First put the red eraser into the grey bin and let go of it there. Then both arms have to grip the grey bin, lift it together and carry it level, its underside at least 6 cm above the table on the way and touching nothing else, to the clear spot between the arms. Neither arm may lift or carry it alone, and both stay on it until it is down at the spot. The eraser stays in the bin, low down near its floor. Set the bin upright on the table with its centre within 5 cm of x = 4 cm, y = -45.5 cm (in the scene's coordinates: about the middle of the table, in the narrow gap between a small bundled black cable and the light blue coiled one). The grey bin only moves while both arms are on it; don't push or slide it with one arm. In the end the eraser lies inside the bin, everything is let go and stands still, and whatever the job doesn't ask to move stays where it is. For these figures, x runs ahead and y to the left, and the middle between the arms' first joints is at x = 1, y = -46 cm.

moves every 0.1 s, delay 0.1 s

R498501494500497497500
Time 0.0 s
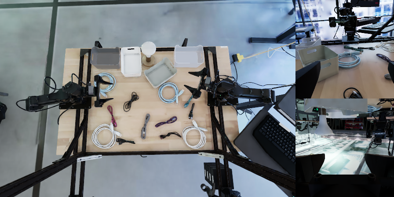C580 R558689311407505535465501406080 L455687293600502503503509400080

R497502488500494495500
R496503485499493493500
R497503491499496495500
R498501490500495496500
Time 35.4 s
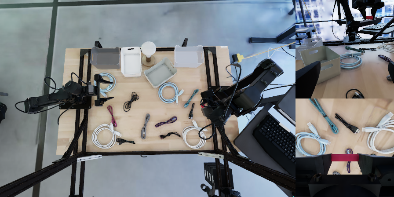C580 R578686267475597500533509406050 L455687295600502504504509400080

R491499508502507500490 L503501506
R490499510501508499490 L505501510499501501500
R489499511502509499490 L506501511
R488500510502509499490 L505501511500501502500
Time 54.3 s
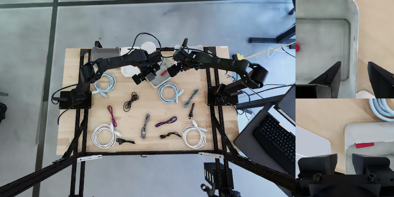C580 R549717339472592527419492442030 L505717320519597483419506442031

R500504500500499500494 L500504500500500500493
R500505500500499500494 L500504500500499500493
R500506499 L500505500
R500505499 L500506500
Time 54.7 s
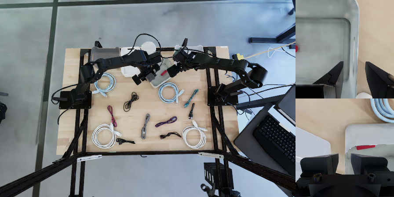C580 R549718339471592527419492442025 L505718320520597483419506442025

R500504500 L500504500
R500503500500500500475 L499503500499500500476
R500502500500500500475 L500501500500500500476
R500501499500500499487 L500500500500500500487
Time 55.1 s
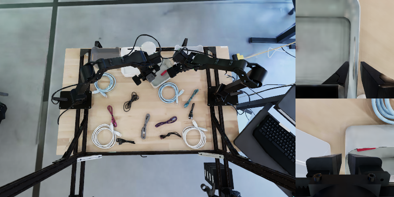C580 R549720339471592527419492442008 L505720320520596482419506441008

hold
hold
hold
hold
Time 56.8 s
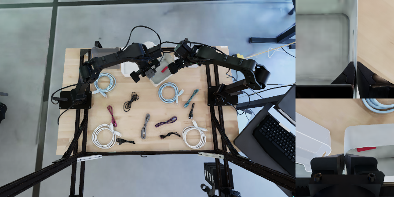C580 R547702338471592526420492440003 L504702318520597483420506440002

R492493492500493500498 L498494482500493500499
R494499497500493500498 L499499486500493500499
R493499496500493500498 L500499485500493500499
R494499495500493500498 L500499485500493500499
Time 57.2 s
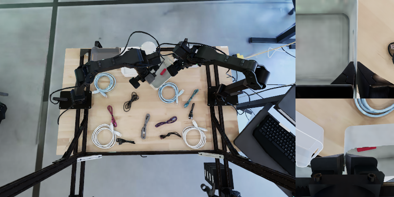C580 R544699334469592523426492433003 L503699310521597485427506432002

R495498497501494500498 L499499487500495500499
R494499497501494500498 L500500487500494500499
R493499496500493500498 L500500487500493500499
R493500495500492500498 L500499485500493499499
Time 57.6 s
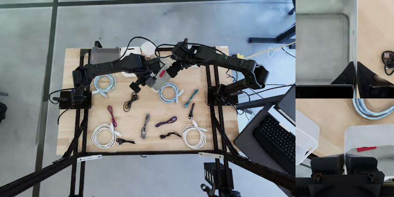C580 R542699333467592521432493427003 L503699305522597488433506426002

R492499495500492501498 L500499485500492499499
R492499495500492501498 L500500485500492500499
R495499498500495500498 L500499490499495500499
R494499497501495500498 L500499491500495500499
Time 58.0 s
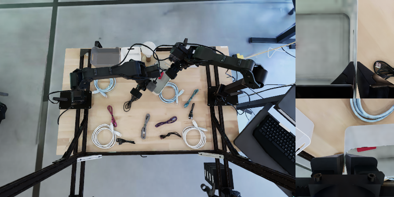C580 R539699331465592517440492420003 L503699300524597490441506419002

R492498496501493500498 L500500488500494500499
R491499495500492500498 L501500484500492500499
R491500496500492500498 L501500485499491500499
R492500496500493500498 L501500488500493500499
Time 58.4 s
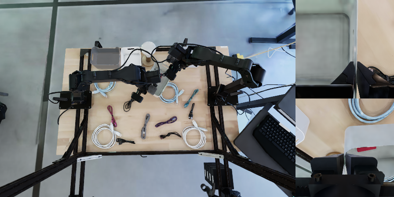C580 R536699329464592514448492415003 L503699295524597492449506414002

R491499496500492500498 L501500488500492500499
R489499495501491501498 L501500486500492500499
R488499495500491501498 L501501485500491500499
R489500495500491500498 L501500485500491499499
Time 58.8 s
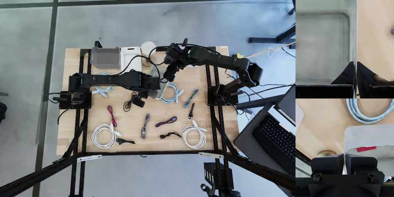C580 R533699328463592509458492410003 L504699289524597496459506409002

R492499497500493500498 L501500490500494499499
R491499496501493500498 L501500490500493500499
R488499495501491500498 L501499487500491500499
R486500494501489500498 L502499485500490500499
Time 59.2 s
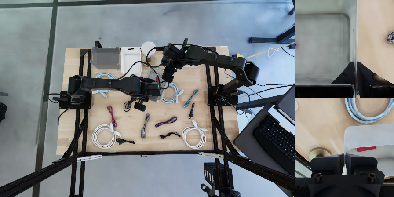C580 R529699326462592505468492406003 L504699285525597499468507405002

R488500495500491500498 L502500487500491500499
R488499496500492500498 L501500489500491500499
R487499495500491500498 L501500489500491499499
R486499495500490501498 L502500488500490499499
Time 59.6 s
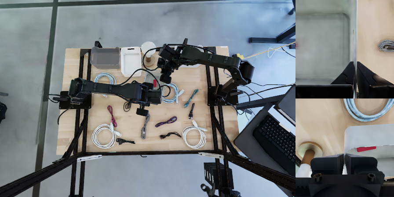C580 R524700324462592500480492402003 L505699280525597502481507402002

R487500495500490500498 L502500489500490500499
R486500495501490500498 L502500489500491500499
R486500494501491500498 L502501490500491500499
R487502494500491500498 L502502491500491500499
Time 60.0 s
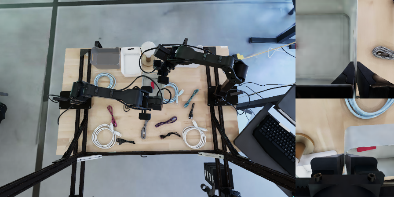C580 R518700321462592495494492401003 L505700275525597506495508400002

R486501494500491501498 L502501490500491499499
R491500496500494501498 L501501494500494500499
R494505497500496500498 L501505495500496500499
R494510497500496500498 L501509497500496499499
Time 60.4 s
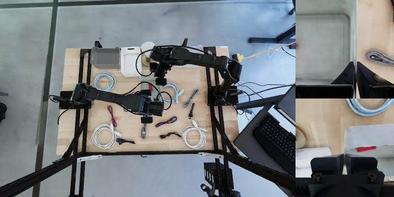C580 R514701319463592491504491400003 L506701272524597509505508400002

R493513497500495500498 L501513496500495500499
R493513497501495500498 L501513496500496500499
R493512497501496500498 L501512496500496500499
R495509498500497500498 L500510497500497500499
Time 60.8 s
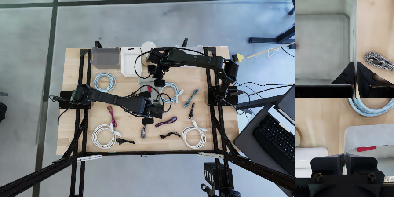C580 R511706318463592489510492401003 L506706270523597510511508401002

R497509499 L501510499
R499510500 L501511500
R500511501 L500511501
R500509500 L500510500
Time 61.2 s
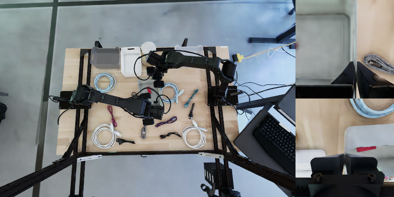C580 R511710317464592488512492401003 L506710270523597510513508401002

R500509500 L499509500
R499508500 L500508501
R499506500 L500507501
R499505500 L500507500
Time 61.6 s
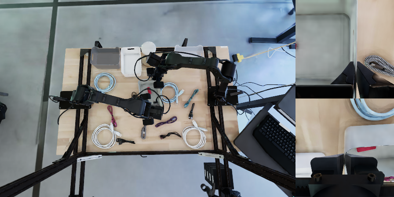C580 R511714318464592488512492401003 L506714270523597510512508401002

R500506500 L500506500
R500505500 L500505500
R499505500 L500506500
R500504500 L500505500
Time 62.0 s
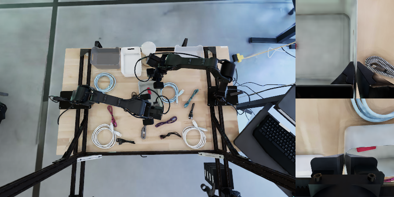C580 R511716318464592488512492401003 L506716270523597510513508401002

R500503500 L500503500
R500503500 L501502501
R500503500 L500504500
R500505500 L500505501
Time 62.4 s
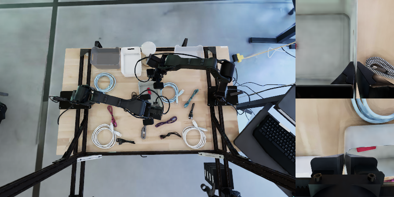C580 R511718317464592488512492401003 L506717270523597510513508401002

R499505500 L500505500
R499504500 L500504501
R500504500 L500505500
R500505500 L500505500
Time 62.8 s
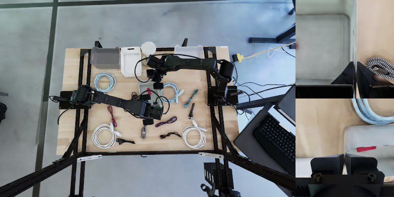C580 R511720317464592488512492401003 L506719270523597510512508401002

R500502500 L500503500
hold
hold
R501503500
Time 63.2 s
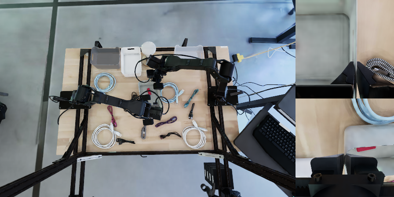C580 R510720317463592488512492401003 L506720270524597511512508401002

hold
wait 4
R501502500500500499528 L500500500500500500529
R501502500500500499528 L500500500500500500529
R501501501500500500521 L500500500500500500522
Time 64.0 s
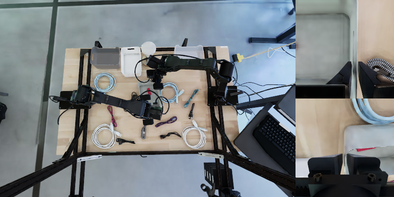C580 R510721317463592487512491401017 L506720270524597511512508401017

L500499499500500500505
hold
hold
hold
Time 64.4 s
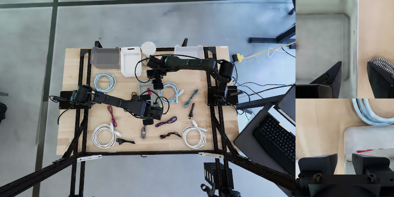C580 R511721317464592488512492401029 L506720270523597511512508401030

R499492500 L500492499
R500485499 L500484500
R503473499 L498473500
R505465499 L495466501
R512464497 L488465503
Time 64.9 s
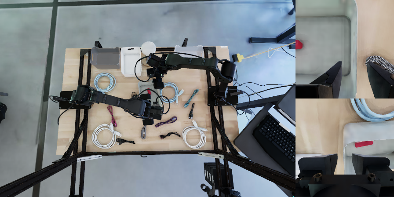C580 R511713317464592488512492401029 L506713270523597511512508401030

R517466495 L482467504
R518476496 L484475503
R513482497 L487481503
R507491498 L493491502
